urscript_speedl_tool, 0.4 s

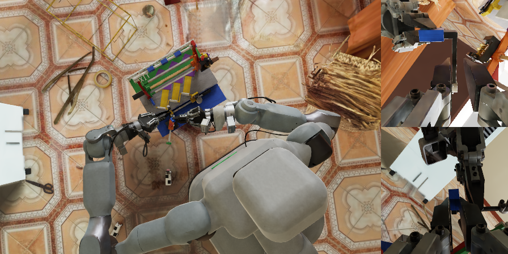R -65 1034 85, -99 4 -9, -9 -73 68, 10. L -93 1026 113, 83 33 45, -55 60 59, 14. Camera 1533, 0 100 5, 100 0 0

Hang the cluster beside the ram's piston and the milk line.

speedl(in_tool([0.002, 0.000, 0.000, 0.00, 0.00, 0.00]), a=5) # right
rq_move(255) # right
speedl(in_tool([0.000, 0.000, -0.065, 0.00, 0.00, 0.00]), a=5) # left
rq_move(218) # left
